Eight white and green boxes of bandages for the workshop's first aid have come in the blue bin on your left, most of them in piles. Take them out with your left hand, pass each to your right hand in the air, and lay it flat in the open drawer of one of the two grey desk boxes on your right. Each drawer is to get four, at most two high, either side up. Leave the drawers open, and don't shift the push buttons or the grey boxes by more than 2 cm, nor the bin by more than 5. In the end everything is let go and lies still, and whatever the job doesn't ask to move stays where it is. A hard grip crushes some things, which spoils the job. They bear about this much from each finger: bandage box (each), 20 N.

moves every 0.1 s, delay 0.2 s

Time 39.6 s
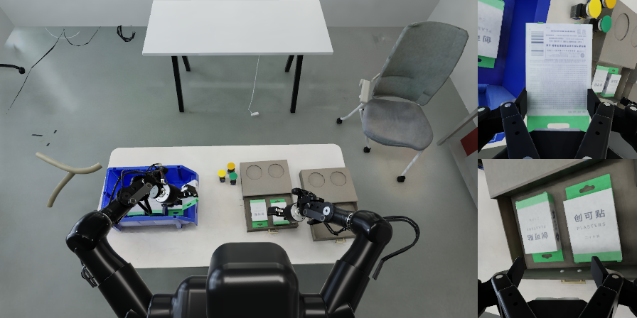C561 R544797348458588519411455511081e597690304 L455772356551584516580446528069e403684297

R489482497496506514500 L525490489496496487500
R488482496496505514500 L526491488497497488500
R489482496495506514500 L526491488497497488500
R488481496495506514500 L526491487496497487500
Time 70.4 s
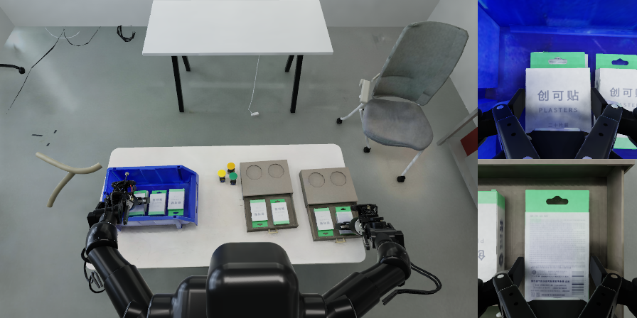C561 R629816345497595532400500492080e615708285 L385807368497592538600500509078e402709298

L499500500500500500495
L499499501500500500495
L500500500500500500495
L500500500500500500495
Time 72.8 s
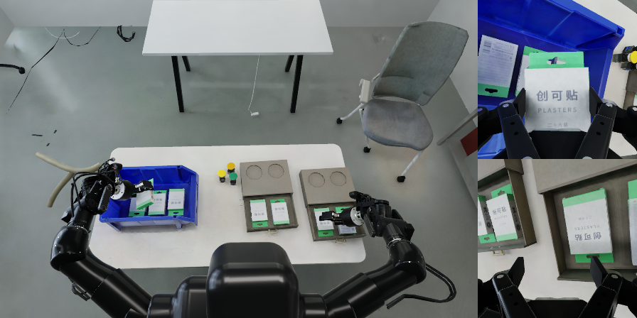C561 R596790341457589515411455510080e617695282 L408769363534588532587457525072e393686287

R468486499497502509500 L525491493498497490500
R472487499497502508500 L523492494498497491500
R471487500497502509500 L522495493498497491500
R468486499497503510500 L525495493498497490500
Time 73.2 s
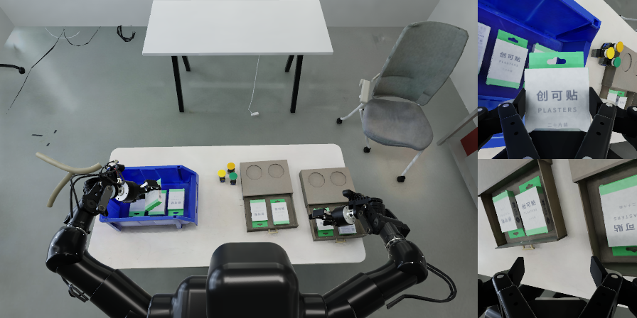C561 R583786340447584512418445515080e617694283 L418765361545584532579446530072e393683286

R470488499497502508500e496492506 L523496493498497491500
R470488499497502508500e496491507 L524497493498497491500
R467486499497502509500 L527498492498497489500
R470488498497501508500 L524499492498497490500
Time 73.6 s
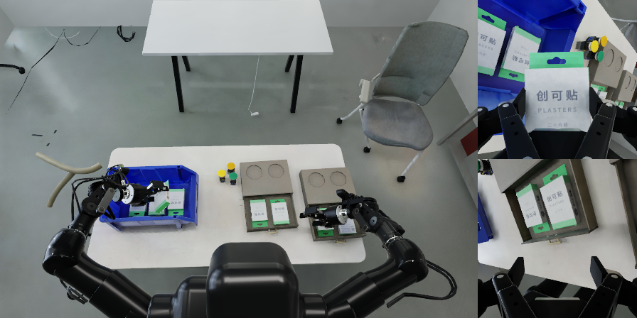C561 R571781339437577510426436522080e616693284 L428763359554578532570437535072e392683285

R471488498497501508500 L524499492498497491500
R468487498497502509500 L528498492498497490500
R470489498497502508500 L526498492498497490500
R470489498497502508500 L525498492498497490500
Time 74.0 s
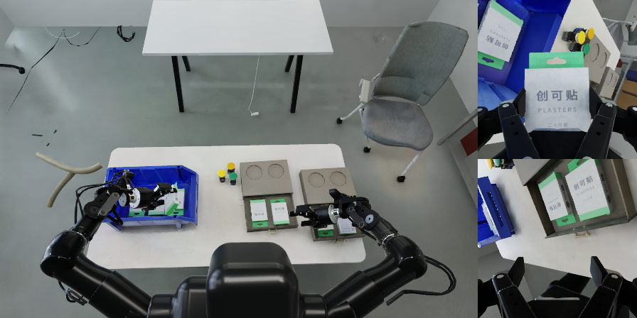C561 R558776338428569509435429528080e615692285 L438763356563571533559429540072e392684284

R467487498497502509500 L527498492498497489500
R470488498497502509500e494496509 L525499492498497490500
R470489498496502509500e494497509 L526499492498497491500
R468487498496502509500 L529498491498497489500
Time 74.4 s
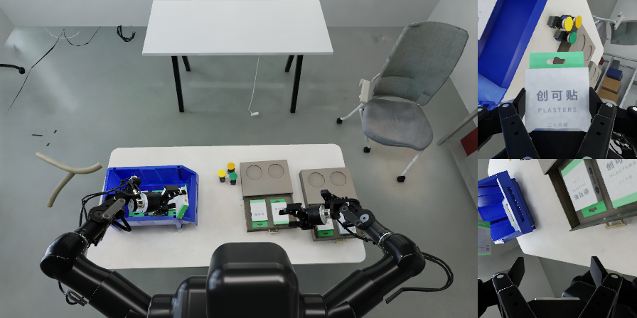C561 R546771337420560508446423534080e614692287 L449762353571562534546423544072e391685284

R470488497497501508500 L527498491498498490500
R470488498497501508500 L526500491497498491500
R467487498497502509500 L529498492497497489500
R469488497497502508500 L527499492498498490500
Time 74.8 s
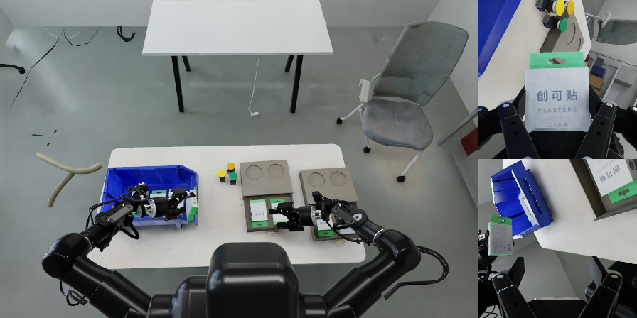C561 R534767336414550508457419540080e612692290 L459762350577552536533418547072e391687285

R469488497497502509507 L527500491498498490500
R467487498497502510507 L529499491498497489500
R469488497497502509505 L527499490497497490500
R469488497496502509500 L526499491497498491500
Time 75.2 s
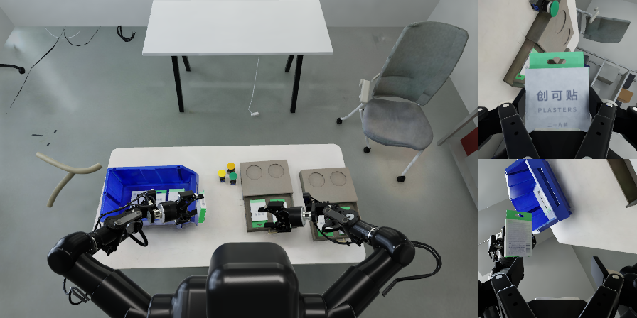C561 R521762335409540509468417545084e610694293 L470761348582542538519416550072e392691287

R469487497496502509500 L527499492498498490500
R471488496497501508500 L526499491498498491500
R482492498499501505500 L516500493498499494500
R486494499499501505500 L513499496498499495500
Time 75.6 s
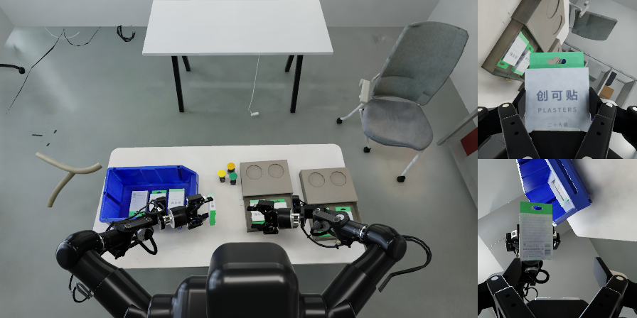C561 R509758334405529510480416551087e607697297 L480761345586531541506415553072e394695290

R486493500498501505500 L513499497499498495500
R485494499498501504500 L513499496499499495500
R487494499499501503500 L511499495499499496500
R490495499499500503500 L509499497499499497500e499510498
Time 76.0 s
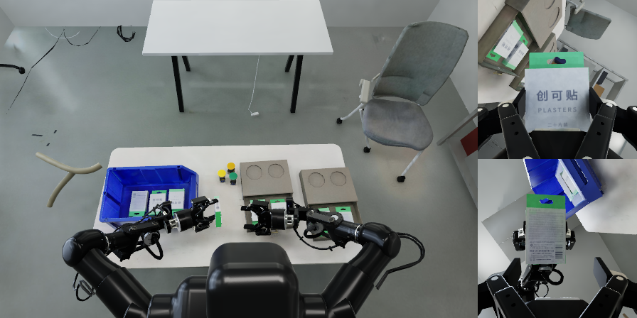C561 R503755333403523511486417554087e605699299 L485761343587526542499416554072e395699292

R492495500500500503500 L508499497e498510497
R493496501500501503500 L506500498499500497500
R493496501 L506500498499499497500
R492496500499500502500 L507500499
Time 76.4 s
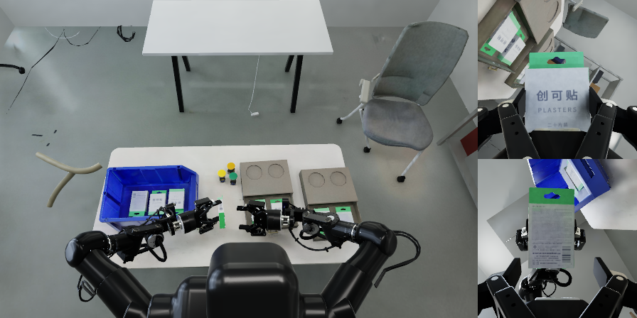C561 R499754333403520512490417555087e603700300 L489761342587523543495417555072e395702292

R494496500 L506499498500500498500
R497497501 L503498499
R500498502
R500498502
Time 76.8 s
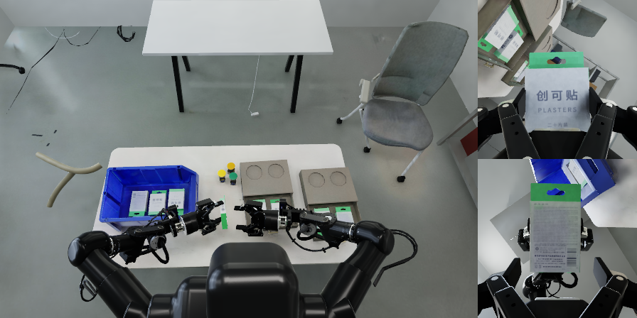C561 R497753332402518512491418556087e602701301 L491761342588521543492417556072e396704292

R500498502
R500498502
hold
hold
hold
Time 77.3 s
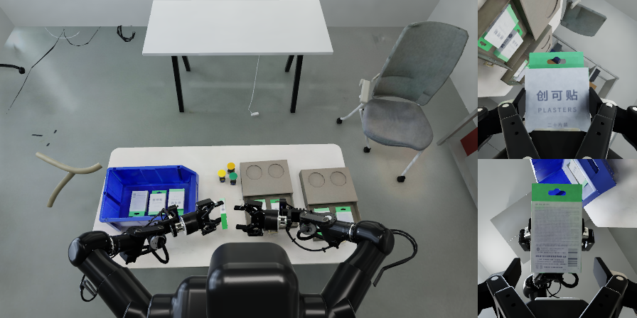C561 R497753333402518512492417556087e602701301 L491761342588520543492417556072e396704292

hold
R492501501499501500500
R485502501
R486501499499500500500
R488501499
R489501500
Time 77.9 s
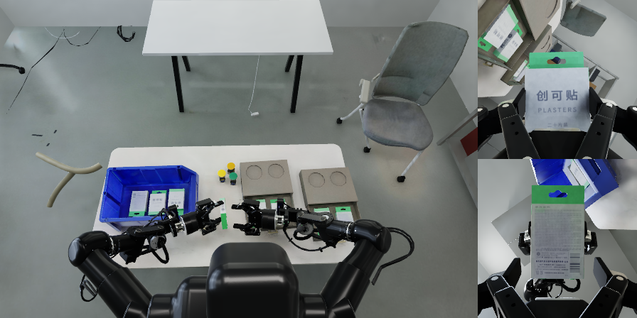C561 R494753334403518513492418556087e600702302 L491760342588520543492417556072e396704292

R490502500
R492502500
R492502500500501499500
R492501501499501499495
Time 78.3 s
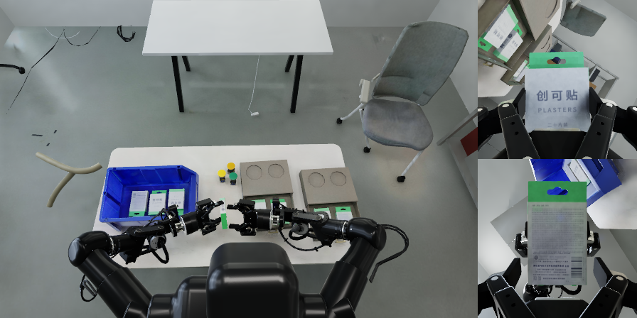C561 R490754334402518513492418557087e598703304 L491760342588520543492417556072e396704292

R492500499499499500495
R494501499500499501495
R497501500500500500495
R499501499500500500495
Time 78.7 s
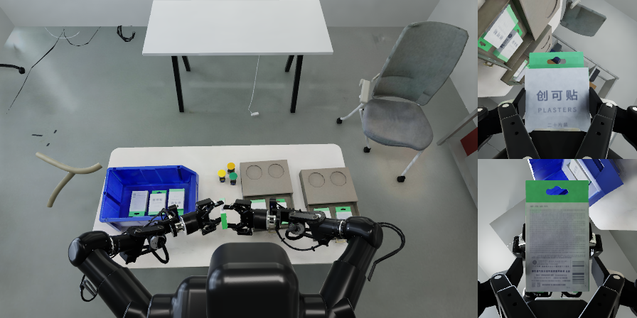C561 R487754334403519513492418557082e596703305 L491760342588520543492417556072e396704292

R499500499500500500495
R499500499500500500495
R499500499500500500495
R499500499500500500495
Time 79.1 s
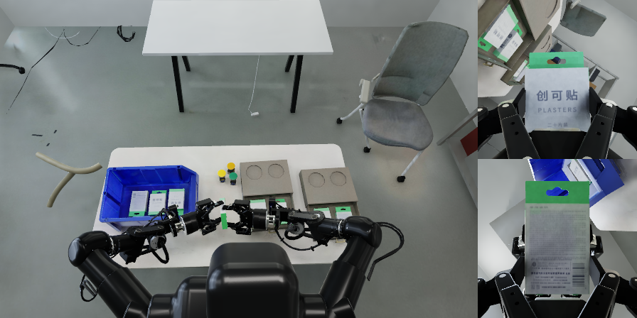C561 R487754334403519513492418557076e596704305 L491760342588520543492417556072e396704292

R500500499500500500495
R500500499500500500495
R500500499500500500495
R500500499500500500495
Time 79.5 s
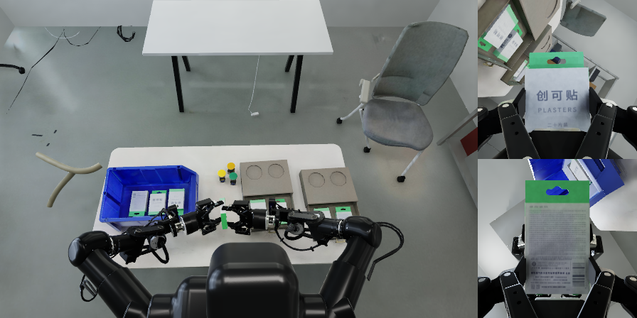C561 R487754334403519513492418557070e596704305 L491760342588520543492417556072e396704292

R500500500500500500495
R500500500500500500495
R500500500500500500495
R500500500500500500495
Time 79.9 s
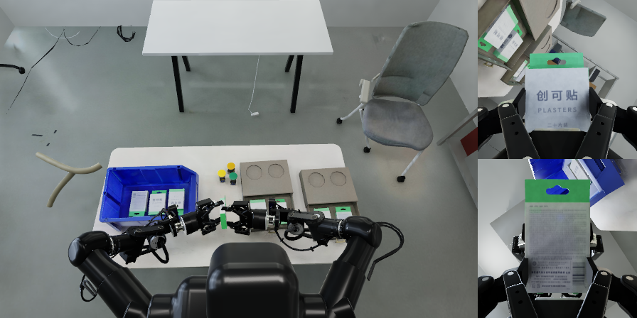C561 R487754334403519513492418557066e596704305 L491760342588520543492417556072e396704292

R500500500500500500506 L500500500500500500516
L500500499500500500516
R510499499 L489498496500500501512
R520498498 L479496492
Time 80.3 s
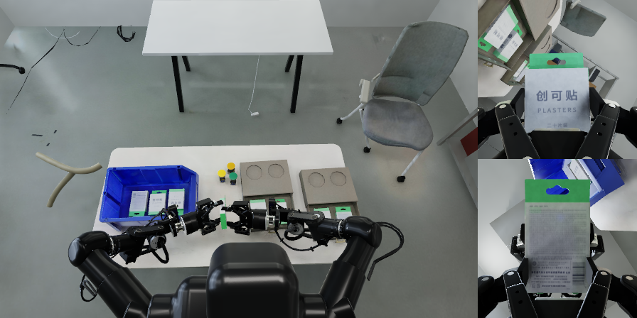C561 R487754334403519513492418557066e596704305 L491760342588520543492417556081e395704292

R525504501502499495500 L471500500502501507500
R524510503503498491500 L471503507503503512500
R520514507505497488500 L472504516504504515500
R517518510507497486500 L473506520504505516500
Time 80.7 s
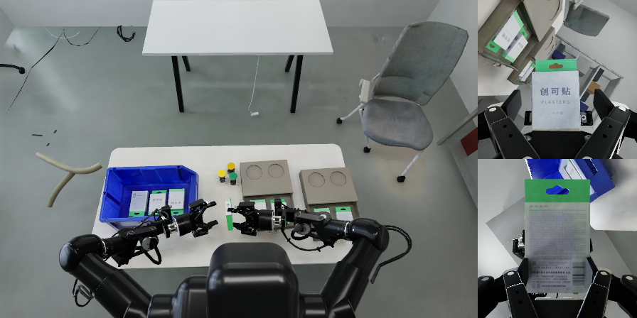C561 R493755333403523512487418555066e600701303 L484760340588525541498417555088e393700288

R515519511507496485500 L475506522505505517500e499489498
R515519510507496485500 L475506522505505517500e500491499
R515518510507496485500 L475505521505505516500
R514519509507496485500 L475505521505505516500
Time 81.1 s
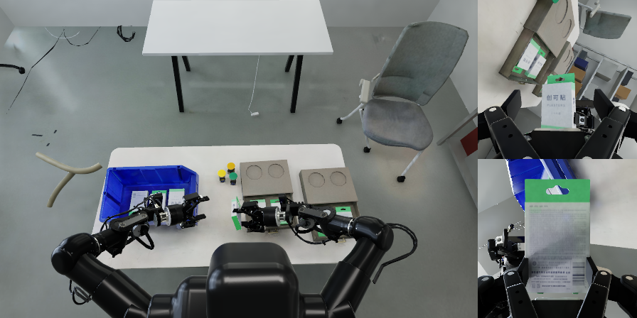C561 R500763335409540509468418547066e600696303 L474763346583543536522416550088e392694287

R514519510507496485500 L476506520505505516500
R513519509507495485500 L477506520504505517500
R513518509507495485500 L477507520504505517495
R513518509507496485500 L478506520505506516495
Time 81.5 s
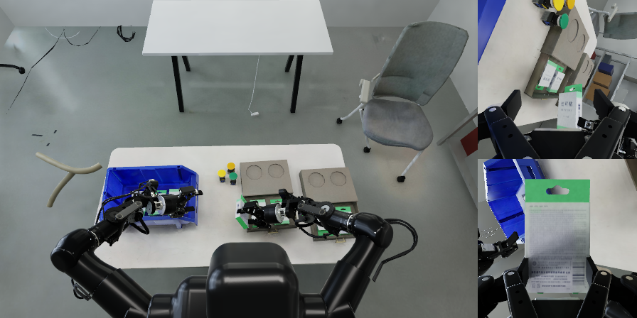C561 R506771338419558508448423537066e598693304 L464766354574559532544421543088e393691289

R514518510506496486500 L477509519504506516493
R514518509506495486500 L477510519504505517500
R513518509507495485500 L478511518504505517500
R512517508507496485500 L479511517504506516500
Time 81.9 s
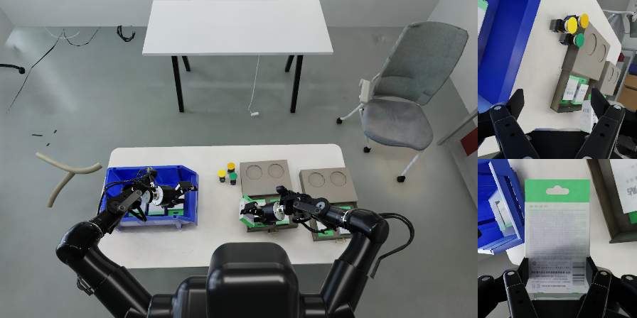C561 R512779341432573509431432526066e594690306 L454769361561573530565432534081e397688292

R512517508507496485500 L479513517504506516500
R512517507506495485500 L479515517504506517500
R511516506506495486500 L480517515504506517500
R512515508507495486500e487500506 L481518514504505516500
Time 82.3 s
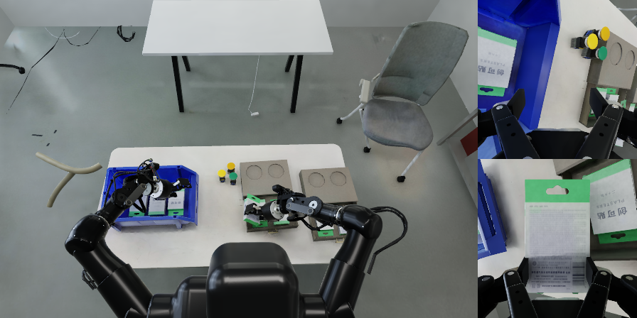C561 R517786344448584513417447515066e589688309 L445774368545584530582448525080e401688297

R512515507507495485500 L483521513504505516500
R510514506506495485500 L484523511503505515500
R509512506506495485500 L486526508502505514500
R510511507507495485500 L486527508503504514500
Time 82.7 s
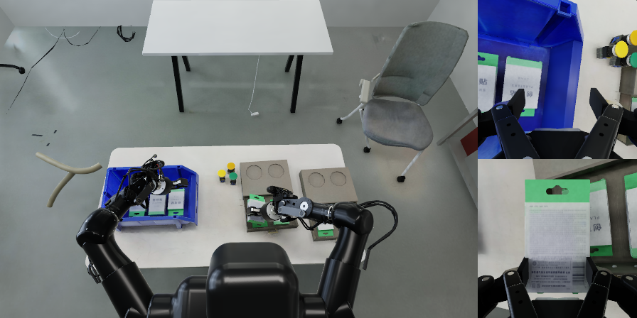C561 R522793347465592518407464505066e583688311 L437781373527591532593467515080e406690301

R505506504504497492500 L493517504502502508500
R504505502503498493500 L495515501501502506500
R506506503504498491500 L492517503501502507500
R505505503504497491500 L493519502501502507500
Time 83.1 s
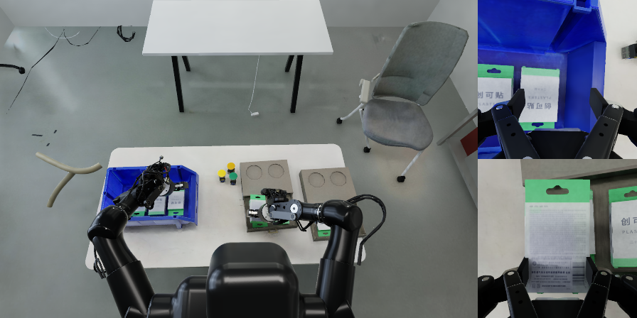C561 R526797349480595523402480498066e576688313 L433789376515593534598481510080e411693305

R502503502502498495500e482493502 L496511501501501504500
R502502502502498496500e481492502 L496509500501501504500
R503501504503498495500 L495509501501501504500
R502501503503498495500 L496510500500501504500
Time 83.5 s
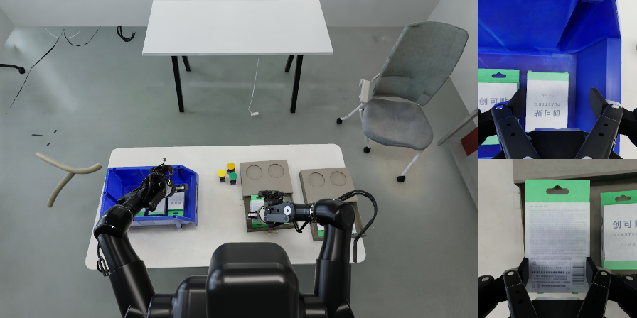C561 R527799349488596526401489495066e571687314 L431794377509593535599488507080e413696307

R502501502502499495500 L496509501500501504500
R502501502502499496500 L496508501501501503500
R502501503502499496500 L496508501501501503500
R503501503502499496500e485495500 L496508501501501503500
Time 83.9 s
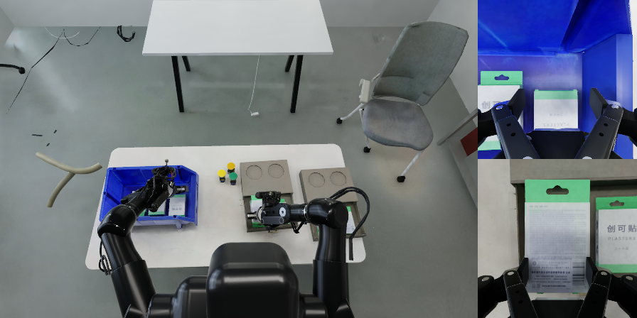C561 R528800349494596529400496492066e566686315 L431797377505593536600493505080e415698307

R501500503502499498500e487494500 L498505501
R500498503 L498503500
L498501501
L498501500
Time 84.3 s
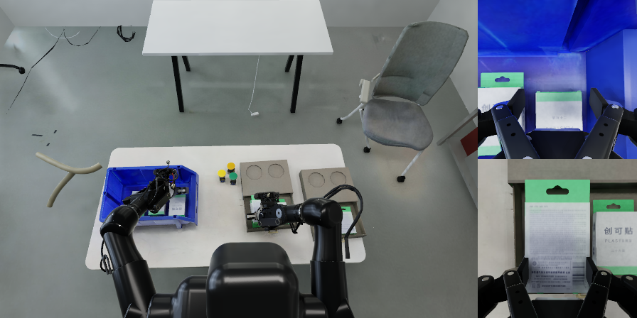C561 R529800350497595531400500491066e562685315 L430800377503593536600495504080e416699308

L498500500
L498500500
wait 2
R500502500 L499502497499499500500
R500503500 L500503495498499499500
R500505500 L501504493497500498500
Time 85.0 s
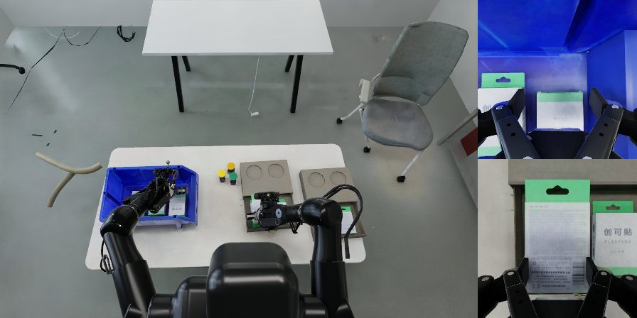C561 R529800350497595531400500491066e562685315 L430800377503593536600496504080e416699308

R501505501 L502504493498500497500
R501505500 L500503494498499498500
R501505500 L501504493498499498500
R500505500 L502504493498499498500
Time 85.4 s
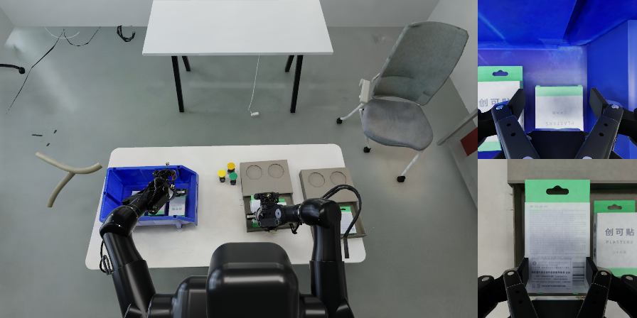C561 R529801350497595531400500491066e561686315 L430801375505594534600493505080e415700308

R500504500 L502503495
R500504500 L502503497499500498500
R501504500 L502505497
R501505500 L500507497
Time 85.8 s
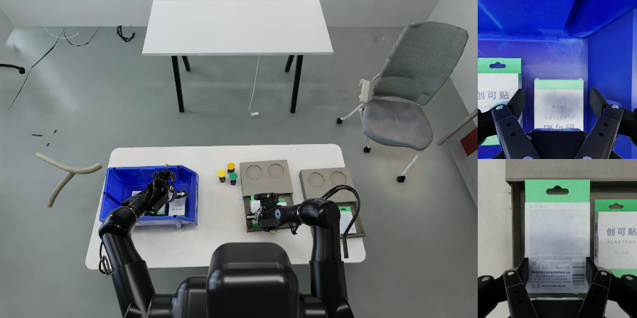C561 R529803350497595531400500491066e561687315 L430803372506595532599491505080e414700307

R500505500 L500507498499499499500
R500505500 L501507497
R500505501 L502507498
R501505501 L503507498499500499500
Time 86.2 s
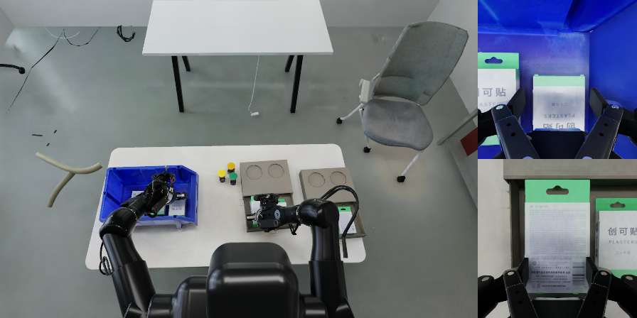C561 R529804350497595531400500491066e561689315 L430805371508595530599490506080e414702307

R501506500 L502506499
R501508499 L501505500
R500509499 L501505500
R500508500 L501505500
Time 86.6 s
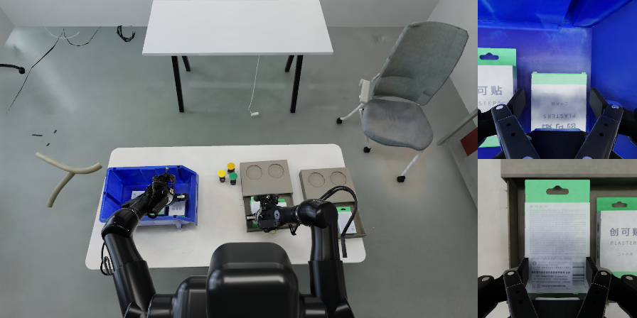C561 R529806350497595531400500491066e561690316 L431808370508595530599489506080e415704307

R500508500 L501504500
R501508500 L501504500
R501507499 L501502501
R501504500500500500515 L500503501
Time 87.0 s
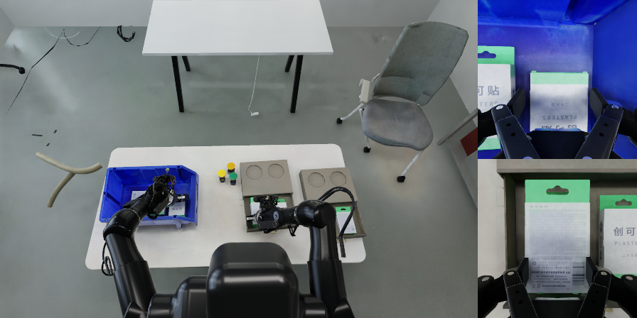C561 R529809350497595531400500491066e560693316 L431809370508595529599489506080e415705307

R500502500500500500515 L500503500
R500501500500500500511 L501504499
L501504500
L501504501500500500495
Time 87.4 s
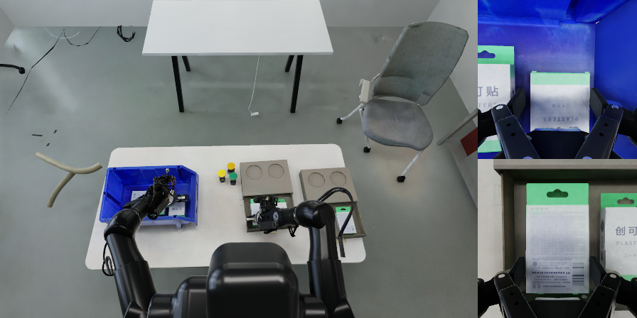C561 R529810350497595531400500491079e560694316 L431810370508595529599489506080e416706307

L500504501500500500495
L501504500500500500495
L501504500500500500495
Re505503500 L501502500500500500495
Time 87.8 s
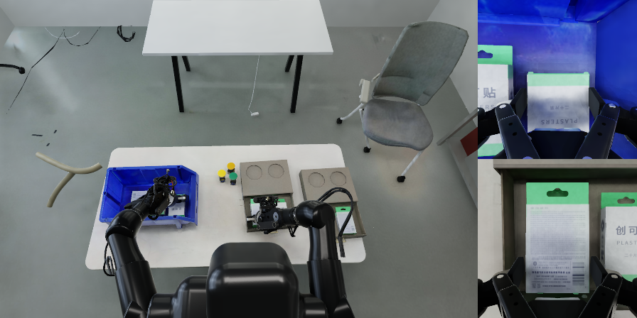C561 R529810350497595531400500491080e560694316 L431812370508595530599489506075e416707308

Re505503500 L500500500500500500495
L500500500500500500495
L500500500500500500495
L500500500500500500507
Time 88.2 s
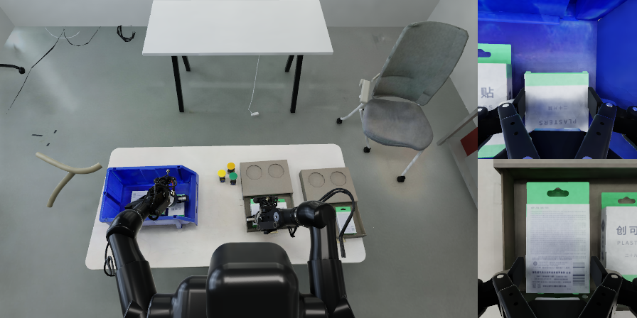C561 R529811350497595531400500491080e561694316 L431812370508595529599489507072e416707308

R500483501500500501500 L500480500
R499467501499501502500 L500460500500500498500
R498470501498502506500 L500452504500499496500
R497483501497503510500 L499456504500498496500
